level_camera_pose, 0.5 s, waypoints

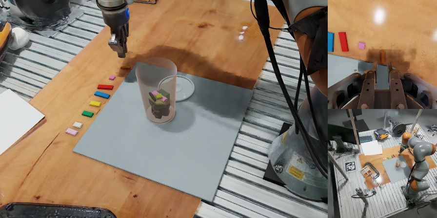R -167 669 850, 0 100 1, 19 -1 98, 21. Camera 739, -4 74 67, 100 6 0
R458667463500600501519499598021

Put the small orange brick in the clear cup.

R458681463500600501519499598022
